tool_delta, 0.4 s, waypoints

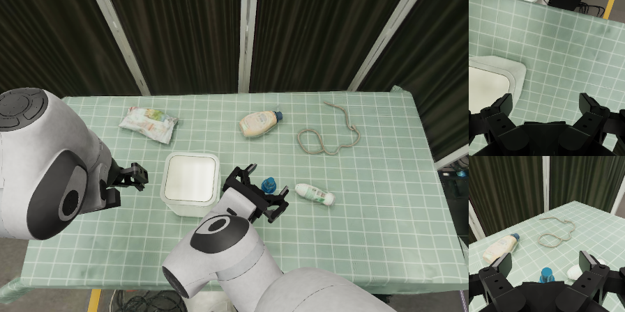R 81 682 235, 56 43 71, 79 0 -62, 85. L -250 617 186, 0 100 0, -98 0 -21, 85. Camera 884, 0 92 40, 100 0 0

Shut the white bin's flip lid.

done
